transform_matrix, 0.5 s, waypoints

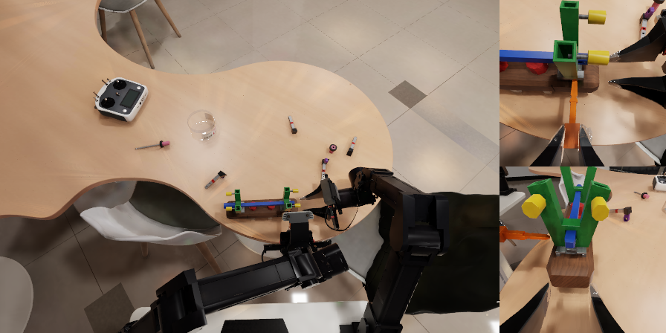R 352 -172 58, -4 96 -28, 100 3 -4, 35. L 262 -115 88, 71 3 -70, 3 -100 -2, 13. Camera 48 6 877, 48 -1 -88, -3 -100 -1
right matrix: 0.028 0.999 -0.040 0.352 0.284 0.031 0.958 -0.172 0.958 -0.038 -0.283 0.058; gripper: 0.035
left matrix: 0.700 0.026 0.714 0.262 0.005 -1.000 0.031 -0.115 0.714 -0.018 -0.700 0.088; gripper: 0.013

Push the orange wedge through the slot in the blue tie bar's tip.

right matrix: -0.009 1.000 -0.017 0.352 0.249 0.019 0.968 -0.172 0.969 0.005 -0.249 0.054; gripper: 0.036
left matrix: 0.689 0.024 0.724 0.271 0.022 -1.000 0.012 -0.121 0.724 0.007 -0.689 0.091; gripper: 0.000
